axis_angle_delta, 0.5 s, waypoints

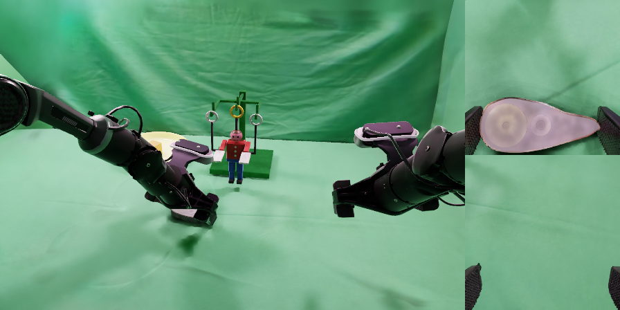R 312 -229 128, 67 19 -72, 27 -96 0, 99. L 397 88 19, 47 -20 -86, -40 -92 -1, 92. Camera -273 -99 511, 87 14 -47, 16 -99 0

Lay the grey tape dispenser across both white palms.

right position: 0.0 0.0 0.0; rotation: 0.78 -0.62 0.08 0.1; gripper: 10.0
left position: -0.4 -5.5 11.2; rotation: 0.03 0.05 1.00 16.4; gripper: 8.7
